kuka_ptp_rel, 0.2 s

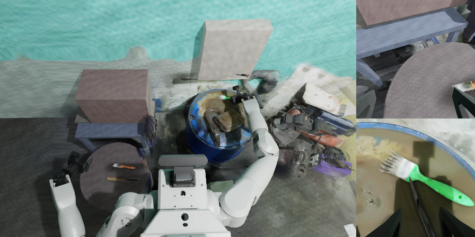R joints -66 -45 77 43 -60 -32 28, 844 -458 131, 59 23 -78, 36 -93 0, 43. L joints -42 32 51 -111 23 30 55, 344 592 193, 77 -29 -57, -35 -94 0, 89. Camera -80 38 1438, 50 -3 -87, -2 -100 2

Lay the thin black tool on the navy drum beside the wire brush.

R: PTP_REL {A1 0.03, A2 1.90, A3 0.74, A4 -3.01, A5 0.49, A6 1.16, A7 1.17}
R: GRIP(44.6)
